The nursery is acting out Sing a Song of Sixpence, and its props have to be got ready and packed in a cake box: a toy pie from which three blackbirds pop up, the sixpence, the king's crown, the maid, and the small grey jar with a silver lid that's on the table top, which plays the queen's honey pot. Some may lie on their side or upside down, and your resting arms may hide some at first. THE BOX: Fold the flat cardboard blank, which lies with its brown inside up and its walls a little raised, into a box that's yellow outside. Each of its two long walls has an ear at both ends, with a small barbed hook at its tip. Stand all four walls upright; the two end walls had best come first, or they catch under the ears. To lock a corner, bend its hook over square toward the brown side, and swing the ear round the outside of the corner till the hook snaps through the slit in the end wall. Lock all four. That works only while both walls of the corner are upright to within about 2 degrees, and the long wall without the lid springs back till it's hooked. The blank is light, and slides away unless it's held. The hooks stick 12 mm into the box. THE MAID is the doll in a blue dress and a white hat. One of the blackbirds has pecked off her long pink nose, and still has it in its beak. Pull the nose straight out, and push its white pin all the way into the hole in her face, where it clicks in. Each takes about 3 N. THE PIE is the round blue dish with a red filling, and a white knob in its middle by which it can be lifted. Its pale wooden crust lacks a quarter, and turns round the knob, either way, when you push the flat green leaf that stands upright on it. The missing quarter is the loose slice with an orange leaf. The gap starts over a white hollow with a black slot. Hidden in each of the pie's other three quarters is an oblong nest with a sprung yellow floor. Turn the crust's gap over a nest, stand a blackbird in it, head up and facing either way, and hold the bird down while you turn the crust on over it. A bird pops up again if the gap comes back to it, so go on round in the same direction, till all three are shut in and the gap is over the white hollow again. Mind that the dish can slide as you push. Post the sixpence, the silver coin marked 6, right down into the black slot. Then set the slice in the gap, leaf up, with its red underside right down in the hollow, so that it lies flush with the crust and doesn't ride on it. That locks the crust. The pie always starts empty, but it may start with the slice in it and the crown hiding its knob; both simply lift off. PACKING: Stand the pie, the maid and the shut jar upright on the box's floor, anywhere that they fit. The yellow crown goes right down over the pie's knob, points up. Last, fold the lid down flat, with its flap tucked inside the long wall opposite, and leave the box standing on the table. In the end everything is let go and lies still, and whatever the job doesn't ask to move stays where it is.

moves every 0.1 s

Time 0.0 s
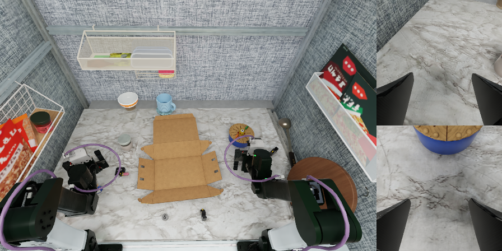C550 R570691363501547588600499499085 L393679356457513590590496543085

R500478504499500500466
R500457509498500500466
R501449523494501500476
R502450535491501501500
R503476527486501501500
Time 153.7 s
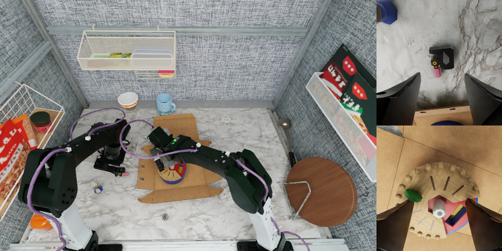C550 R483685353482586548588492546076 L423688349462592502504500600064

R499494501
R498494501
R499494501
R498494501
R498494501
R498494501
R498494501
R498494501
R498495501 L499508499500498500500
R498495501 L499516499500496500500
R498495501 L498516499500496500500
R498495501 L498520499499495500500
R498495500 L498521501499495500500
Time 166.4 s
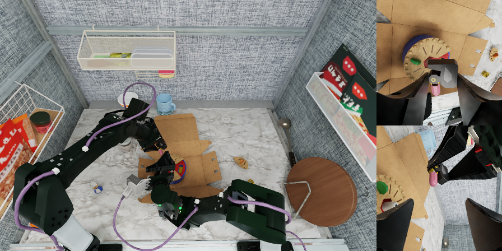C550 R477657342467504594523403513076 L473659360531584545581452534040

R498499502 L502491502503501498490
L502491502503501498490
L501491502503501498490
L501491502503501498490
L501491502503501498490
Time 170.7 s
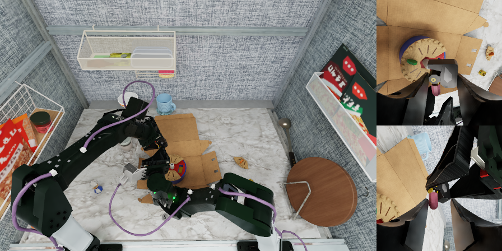C550 R473655351469501595526404509033 L474657360533582547581450531040

R499508504
R499508502499500497500
R500508502499500497500
R500508502499500497500
R500508502499500497500
R500508502499500497500
R500508502499500497500
R500508501
R500506500
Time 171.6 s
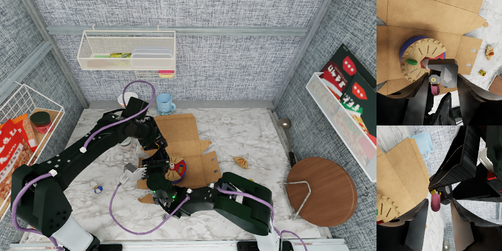C550 R473657352469502595525404510033 L474657360533582547581450531040

R500503500
hold
hold
hold
hold
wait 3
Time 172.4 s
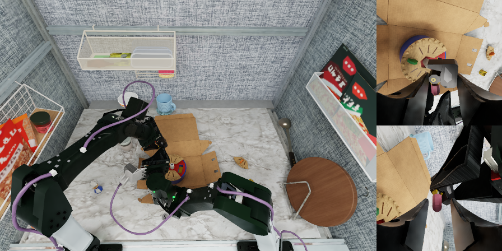C550 R473657352469503595524403510033 L474657360533582546581450531040

R500500500500500500468
R500500500500500500468
R500500500500500500481
R501499500500500501487
R501499500500500501487
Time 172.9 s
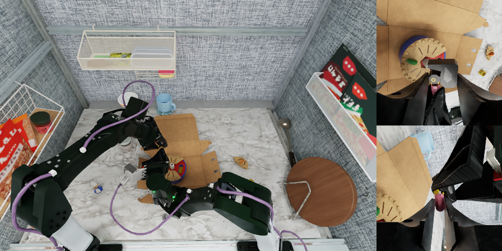C550 R473657352469503595523403511014 L474657360533582547581450531040

R501499500500500501488
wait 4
R500499499 L499500501
R500499498 L498499503501499500490
R500500498 L498499505
R500500497 L497498506502498500490
R500500496 L497498507503498500490
R500500496 L497497509503498500490
R501500492 L496497510504498500490
R502500488 L496496512504497500490
R503500484 L495496513505497500490
R506500482 L495495515506496501490
R507499479 L495495515506497501490
R508498478 L496495515506497501490
R507498482 L496494515506497500490
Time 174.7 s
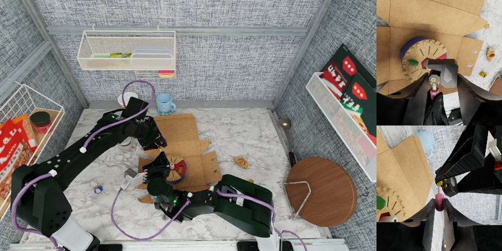C550 R474659348468504595522403511013 L474657361531582548581451532040

R507495484 L497495513505498499490
R507492485 L497495513505498499490
R507490485 L498495512504498499490
R506489484 L498495511504498499490
R506490484500501503490 L498495511504498499490
